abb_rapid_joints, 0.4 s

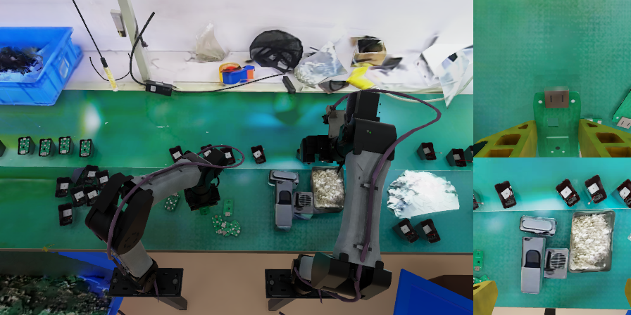R joints -12 76 97 -84 -7 -11, 270 -269 312, 46 2 -89, 2 -100 -2, 94. L joints -35 97 60 -55 -1 -51, 231 73 52, 0 3 -100, 28 -96 -3, 30. Camera -139 -31 918, 54 0 -84, 1 -100 1
T_ROB_R: MoveAbsJ [-12.2,76.4,96.8,-83.8,-6.8,-11.4], vmax, fine, tool0;
T_ROB_R: g_MoveTo 94.4;
T_ROB_L: MoveAbsJ [-34.8,96.8,60.4,-54.7,-1.1,-51.0], vmax, fine, tool0;
T_ROB_L: g_MoveTo 29.6;

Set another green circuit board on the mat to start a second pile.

T_ROB_L: MoveAbsJ [-26.8,93.1,53.9,-49.1,-0.5,-11.6], vmax, fine, tool0;
T_ROB_L: g_MoveTo 24.3;
